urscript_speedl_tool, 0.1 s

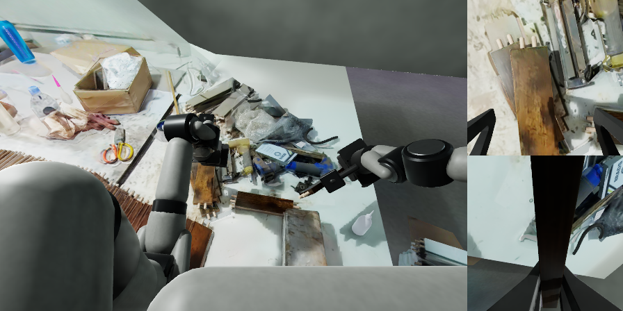R 301 470 416, 2 85 53, -50 -45 74, 14. L -83 507 485, 5 88 47, 99 0 -11, 89. Base. Camera 643, 0 71 70, 100 1 0

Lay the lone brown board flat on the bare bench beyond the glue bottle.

speedl(in_tool([-0.149, -0.044, 0.042, -0.23, 0.01, 0.04]), a=5) # right
rq_move(255) # right
speedl(in_tool([0.000, 0.000, 0.000, 0.00, 0.00, 0.00]), a=5) # left
rq_move(3) # left
set_base([0.000, 0.000, 0.00])
